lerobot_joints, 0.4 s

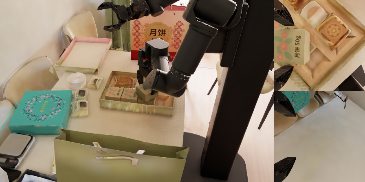R joints -16 -65 42 -108 -14 -14 -12, 530 -175 406, 82 58 1, 44 -63 65, 105. L joints -26 20 -80 -104 -66 34 -88, 241 -20 89, 1 0 -100, -71 70 0, 103. Camera 81 1059 966, 15 -76 -63, -98 -19 0
{"right_j1.pos": -15.7, "right_j2.pos": -65.2, "right_j3.pos": 41.9, "right_j4.pos": -108.3, "right_j5.pos": -14.4, "right_j6.pos": -14.1, "right_j7.pos": -11.8, "right_grip.pos": 100, "left_j1.pos": -25.9, "left_j2.pos": 19.6, "left_j3.pos": -80.0, "left_j4.pos": -103.5, "left_j5.pos": -65.5, "left_j6.pos": 34.1, "left_j7.pos": -87.9, "left_grip.pos": 98}

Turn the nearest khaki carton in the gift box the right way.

{"right_j1.pos": -15.7, "right_j2.pos": -65.2, "right_j3.pos": 41.9, "right_j4.pos": -108.3, "right_j5.pos": -14.4, "right_j6.pos": -14.1, "right_j7.pos": -11.8, "right_grip.pos": 100, "left_j1.pos": -25.7, "left_j2.pos": 19.6, "left_j3.pos": -80.1, "left_j4.pos": -103.5, "left_j5.pos": -65.5, "left_j6.pos": 34.1, "left_j7.pos": -87.9, "left_grip.pos": 92}
